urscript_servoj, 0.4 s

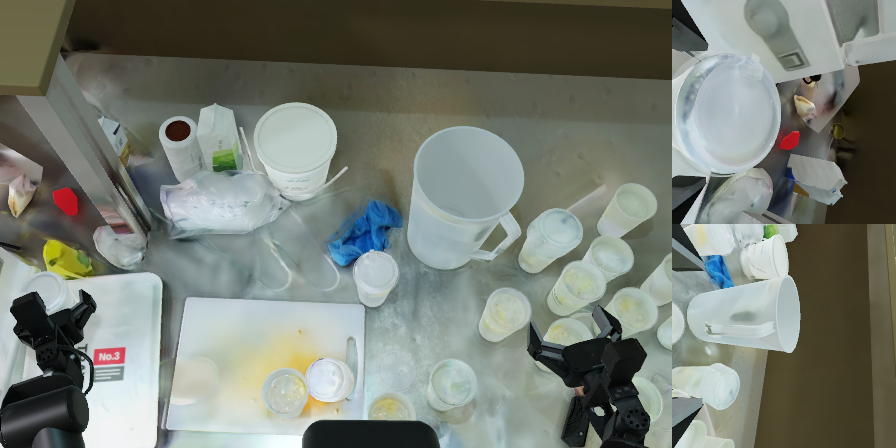R joints 21 -7 -44 -160 -22 63 38, 359 -326 293, 93 26 -26, 28 -96 1, 107. L joints 19 28 35 -108 41 40 12, 398 603 82, 76 42 -50, 49 -87 1, 107. Camera 22 42 1268, 44 1 -90, 5 -100 1
servoj([0.3581, -0.1221, -0.7705, -2.7960, -0.3787, 1.0981, 0.6669]) # right
rq_move(0) # right
servoj([0.3280, 0.4952, 0.6179, -1.8924, 0.7192, 0.6926, 0.2008]) # left
rq_move(0) # left

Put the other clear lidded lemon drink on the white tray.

servoj([0.3789, 0.4771, 0.6592, -1.9871, 0.7524, 0.7392, 0.2250]) # left
rq_move(1) # left
